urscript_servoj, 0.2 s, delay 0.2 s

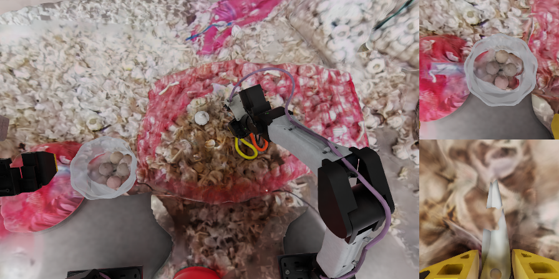R joints 19 122 82 -25 -6 -11, 455 -122 69, 37 24 -90, 53 -85 0, 25. L joints 13 76 98 -83 6 12, 275 348 363, 50 0 -87, 0 -100 0, 94. Camera 143 -4 789, 34 -2 -94, -7 -100 0
servoj([0.3338, 2.1238, 1.4321, -0.4314, -0.1012, -0.2005]) # right
rq_move(189) # right
servoj([0.2328, 1.3298, 1.7118, -1.4430, 0.1128, 0.2109]) # left
rq_move(0) # left

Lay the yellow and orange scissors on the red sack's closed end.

servoj([0.3080, 2.0028, 1.4189, -0.5528, -0.1103, -0.2232]) # right
rq_move(255) # right
servoj([0.0665, 1.3688, 1.6667, -1.3902, 0.0453, -0.0927]) # left
